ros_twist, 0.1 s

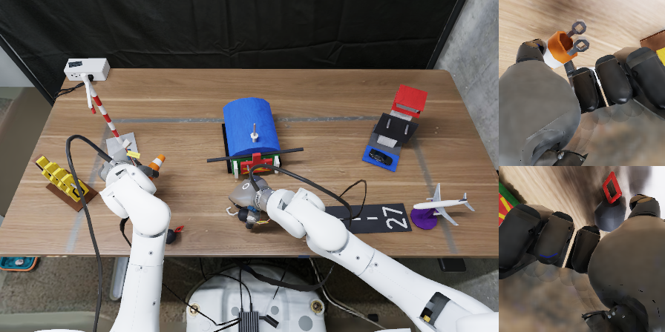R 395 38 22, 6 -22 -97, -91 -42 4, 53, tips -87 -132 225, -83 -196 225, -38 -138 130, -17 -140 127, 0 -150 119. L 487 303 101, 9 -24 -97, 49 86 -17, 31, tips -56 151 219, -58 194 220, -22 148 125, -2 150 121, 15 159 110. Camera 22 35 869, 53 -1 -85, -2 -100 0

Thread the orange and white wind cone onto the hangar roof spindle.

right_twist: {linear: {x: -0.010, y: 0.021, z: 0.098}, angular: {x: 0.00, y: 0.00, z: 0.00}}
right_gripper: {position: 0.056}
right_thumb: {thumb_x: 0.000, thumb_y: 0.000, thumb_z: 0.000}
right_index: {index_x: 0.000, index_y: 0.000, index_z: 0.000}
right_middle: {middle_x: 0.000, middle_y: 0.000, middle_z: 0.000}
right_ring: {ring_x: 0.000, ring_y: 0.000, ring_z: 0.000}
right_little: {little_x: 0.000, little_y: 0.000, little_z: 0.000}
left_twist: {linear: {x: 0.119, y: -0.210, z: 0.124}, angular: {x: -0.10, y: -0.20, z: -0.70}}
left_gripper: {position: 0.000}
left_thumb: {thumb_x: 0.000, thumb_y: 0.000, thumb_z: 0.000}
left_index: {index_x: 0.000, index_y: 0.000, index_z: 0.000}
left_middle: {middle_x: 0.000, middle_y: 0.000, middle_z: 0.000}
left_ring: {ring_x: 0.000, ring_y: 0.000, ring_z: 0.000}
left_little: {little_x: 0.000, little_y: 0.000, little_z: 0.000}
